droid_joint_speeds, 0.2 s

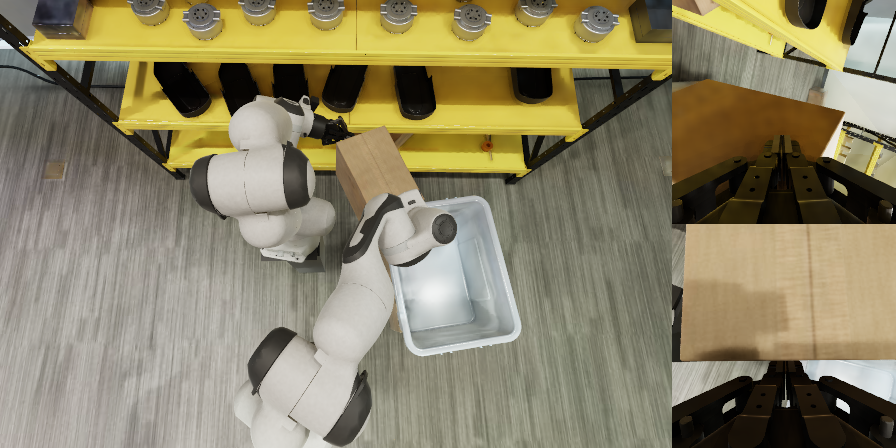R joints 65 13 -11 -120 33 138 -126, 315 272 595, -18 32 -93, 93 37 -5, 1. L joints 81 -20 10 -166 -68 117 -7, 180 552 604, 86 -2 -51, 50 23 83, 2. Camera 125 4 1648, 0 23 -97, 100 -2 0

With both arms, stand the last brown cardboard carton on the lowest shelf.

[0.00, 0.16, 0.09, 0.18, 0.03, -0.06, -0.13, 0.99, 0.13, 0.16, 0.22, 0.06, 0.09, -0.05, 0.14, 0.98]
